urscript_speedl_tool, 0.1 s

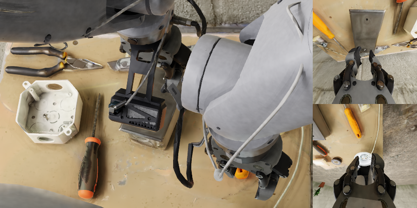R -10 868 312, -1 100 0, 94 0 -35, 35. L -126 906 486, 1 100 3, -95 0 31, 21. Camera 979, -13 89 43, 99 14 0

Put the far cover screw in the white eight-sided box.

speedl(in_tool([0.000, 0.000, 0.000, 0.00, 0.00, 0.00]), a=5) # right
rq_move(179) # right
speedl(in_tool([0.008, 0.000, 0.030, 0.00, 0.00, 0.00]), a=5) # left
rq_move(208) # left
